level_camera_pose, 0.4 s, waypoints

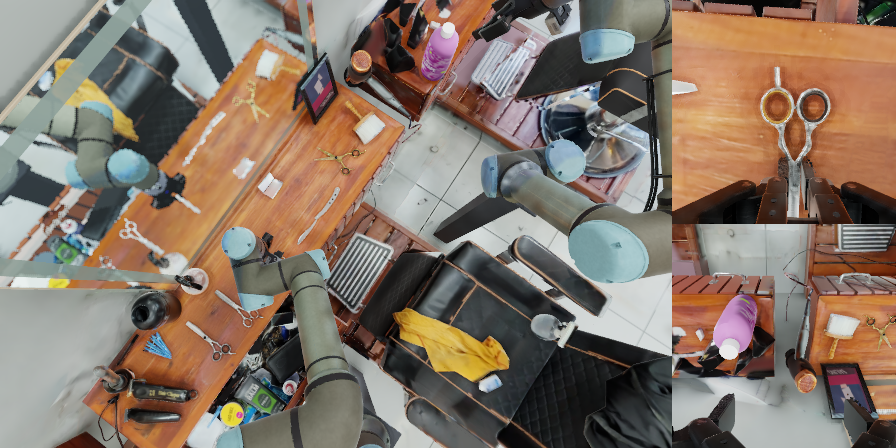R 341 791 624, -40 88 26, -58 -2 -82, 87. L -226 1197 127, 0 100 1, -51 0 -86, 13. Camera 1221, 0 98 19, 100 0 0
R585698406460588526442498418087 L443799282500600501449500414013

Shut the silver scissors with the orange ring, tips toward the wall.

L443802282501600500446500416000
